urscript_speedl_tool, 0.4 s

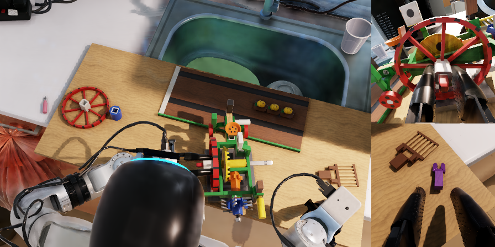R 294 809 233, 57 64 51, 66 1 -75, 32. L 44 771 319, 100 1 4, 3 31 -95, 18. Camera 860, 0 88 47, 100 0 0

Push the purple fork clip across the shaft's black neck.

speedl(in_tool([-0.002, 0.001, 0.035, -0.07, 0.04, 0.05]), a=5) # right
rq_move(152) # right
speedl(in_tool([0.000, 0.000, 0.000, 0.01, 0.00, 0.33]), a=5) # left
rq_move(255) # left
